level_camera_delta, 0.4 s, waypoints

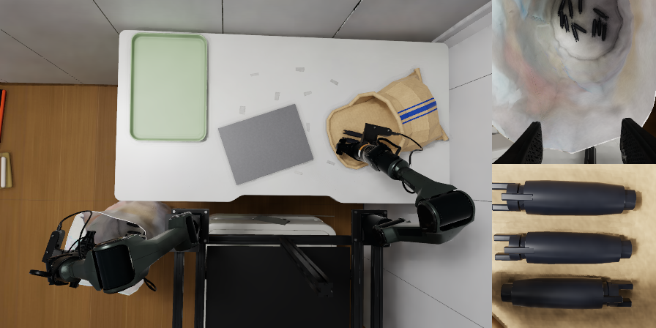R 448 1095 95, 5 98 19, 98 -1 -21, 99. L -431 1036 -250, -10 99 -10, 25 12 96, 44. Camera 1116, 6 100 4, 100 -6 0

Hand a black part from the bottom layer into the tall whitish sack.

R500501501500500500496 L500500499499500500501
